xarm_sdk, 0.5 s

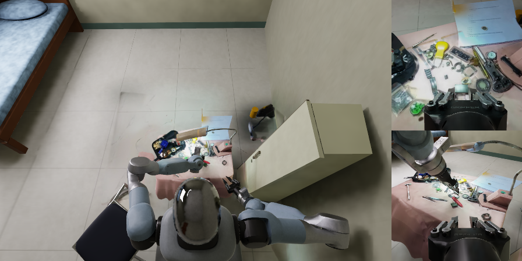R 341 -182 134, 74 42 -53, 52 -85 5, 26. L 567 -21 19, 57 -9 -82, -17 -99 0, 29. Camera -83 -2 1435, 52 0 -85, -2 -100 -1
right.set_servo_cartesian([341.3, -181.8, 134.2, 174.2, -57.9, 36.2])
right.set_gripper_position(211)
left.set_servo_cartesian([567.0, -21.2, 19.5, -179.7, -35.1, -9.8])
left.set_gripper_position(236)

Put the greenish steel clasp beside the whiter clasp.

right.set_servo_cartesian([341.3, -181.9, 134.2, 174.2, -57.9, 36.3])
right.set_gripper_position(213)
left.set_servo_cartesian([566.7, -21.7, 16.0, -179.7, -35.2, -9.9])
left.set_gripper_position(0)
